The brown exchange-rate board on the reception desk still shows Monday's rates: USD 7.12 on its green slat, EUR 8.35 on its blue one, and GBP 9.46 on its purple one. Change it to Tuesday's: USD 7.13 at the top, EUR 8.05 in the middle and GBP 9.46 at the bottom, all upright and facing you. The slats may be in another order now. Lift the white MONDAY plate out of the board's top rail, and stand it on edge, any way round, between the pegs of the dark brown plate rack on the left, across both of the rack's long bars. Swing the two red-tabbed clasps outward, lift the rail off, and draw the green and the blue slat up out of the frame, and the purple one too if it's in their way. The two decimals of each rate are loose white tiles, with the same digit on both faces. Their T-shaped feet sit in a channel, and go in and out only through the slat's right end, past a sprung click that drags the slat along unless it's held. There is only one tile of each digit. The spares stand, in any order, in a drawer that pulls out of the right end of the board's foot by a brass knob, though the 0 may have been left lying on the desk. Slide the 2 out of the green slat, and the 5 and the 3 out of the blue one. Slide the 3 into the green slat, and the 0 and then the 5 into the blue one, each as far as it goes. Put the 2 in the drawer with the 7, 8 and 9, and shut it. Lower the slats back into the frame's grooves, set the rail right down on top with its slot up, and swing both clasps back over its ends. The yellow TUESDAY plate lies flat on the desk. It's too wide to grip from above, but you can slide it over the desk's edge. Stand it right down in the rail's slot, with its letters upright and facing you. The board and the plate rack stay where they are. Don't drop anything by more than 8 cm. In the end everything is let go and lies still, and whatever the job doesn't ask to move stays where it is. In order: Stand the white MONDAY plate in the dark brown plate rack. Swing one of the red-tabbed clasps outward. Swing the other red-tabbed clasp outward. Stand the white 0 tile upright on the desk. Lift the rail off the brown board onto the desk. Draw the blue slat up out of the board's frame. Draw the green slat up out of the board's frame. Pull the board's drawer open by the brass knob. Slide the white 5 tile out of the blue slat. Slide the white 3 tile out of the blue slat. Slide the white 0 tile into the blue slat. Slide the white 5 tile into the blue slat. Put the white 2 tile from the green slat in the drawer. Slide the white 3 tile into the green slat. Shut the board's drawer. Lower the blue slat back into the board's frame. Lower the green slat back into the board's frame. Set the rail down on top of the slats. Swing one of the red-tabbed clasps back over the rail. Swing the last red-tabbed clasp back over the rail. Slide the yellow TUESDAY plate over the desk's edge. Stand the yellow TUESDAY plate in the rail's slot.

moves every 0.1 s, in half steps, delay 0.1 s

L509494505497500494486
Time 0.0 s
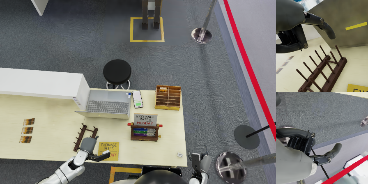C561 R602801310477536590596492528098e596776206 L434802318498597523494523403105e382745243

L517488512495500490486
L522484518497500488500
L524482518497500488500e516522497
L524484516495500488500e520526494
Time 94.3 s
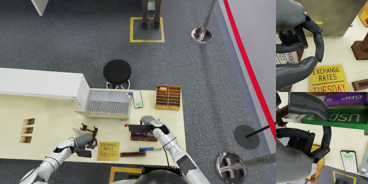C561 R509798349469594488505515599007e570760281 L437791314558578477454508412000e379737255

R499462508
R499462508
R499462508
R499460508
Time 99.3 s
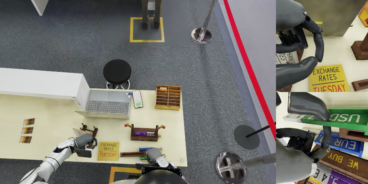C561 R521832303478598501496498600007e586781236 L437791314558578477454508412000e379737255

R498510500
R498510500
R500506500
R500504498
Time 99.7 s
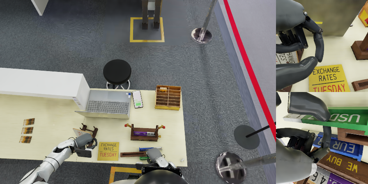C561 R521834303478598501496498600007e585781236 L437791314558578477454508412000e379737255

R498504500
R498502498500500498514
R498500498500500500513
R500500498500500500507
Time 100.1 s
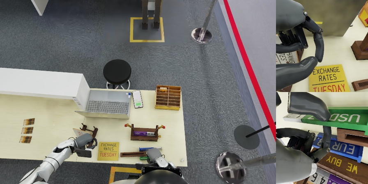C561 R521835303479598501496498600007e585781237 L437791314558578477454508412000e379737255

hold
hold
hold
R500500500500500500518
R500500500500500500518
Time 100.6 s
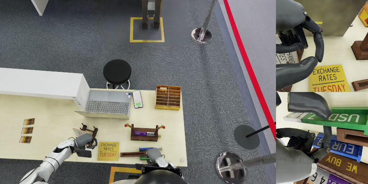C561 R521834303479598501496498600017e585781237 L437791314558578477454508412000e379737255

R500500500500500500509
hold
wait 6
R500478500
R502456500
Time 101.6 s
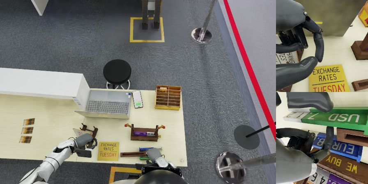C561 R521834303479598501496498600028e585781237 L437791314558578477454508412000e379737255

R524458520
R545470536502502502500
R537484531
R539490531502504502500
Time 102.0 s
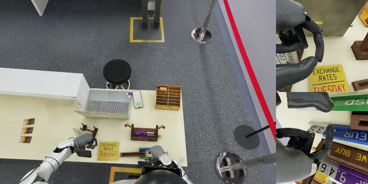C561 R526827306478598501496498600028e589781237 L437791314558578477454508412000e379737255

R550490538
R561490549504504500500
R555492551504504502500
R551494556504504502500
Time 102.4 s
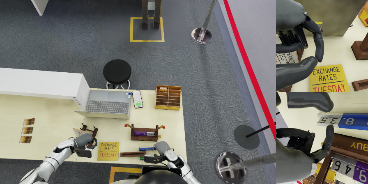C561 R535825314477597503498497600028e594780241 L437791314558578477454508412000e379737255

R547494552504504502500
R533500557502504502505
R526508564502506502505
R520504562504506504500
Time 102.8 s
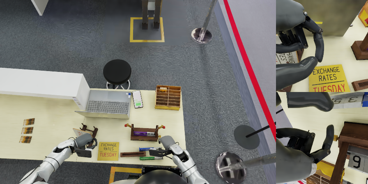C561 R544825325476597505501495600030e597779247 L437791314558578477454508412000e379737255

R511506551
R502508542
R497504534502502502500
R499504528
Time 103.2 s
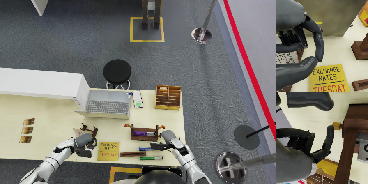C561 R546827333474596507503494600030e595777254 L437791314558578477454508412000e379737255

R498504522
R498502520502502500500
R497500516
R499502512
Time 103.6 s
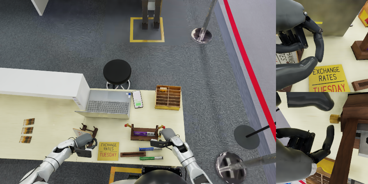C561 R546828338474596508505493600031e593776258 L437791314558578477454508412000e379737255

R499500512
R497500512
R497500512502500502500
R499500508
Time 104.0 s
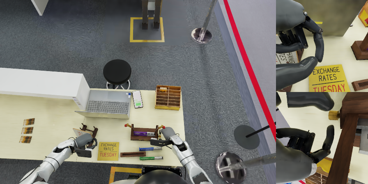C561 R546828341474596509505493600031e592775260 L437791314558578477454508412000e379737255

R500500504
hold
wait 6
R500514500
R500530500
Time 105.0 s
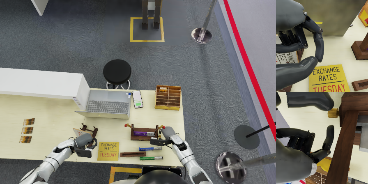C561 R546829341473596509505492600031e592775261 L437791314558578477454508412000e379737255

R500532498
R500526498
R498514500498500500491
R498504500498500500491
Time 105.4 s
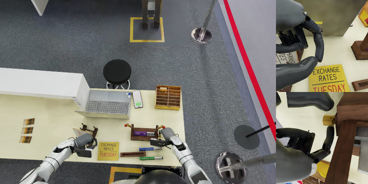C561 R546835341473596509505492600030e590774262 L437791314558578477454508412000e379737255

R498498500500500500486
R500500500500500500490
R500502500500502500492
R502504498500502500494
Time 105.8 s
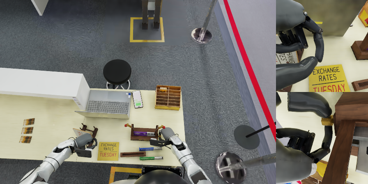C561 R545834341473596509505492600015e590774263 L437791314558578477454508412000e379737255

R510502499500500500495
R518502498500500500495
R530502497
R536502497
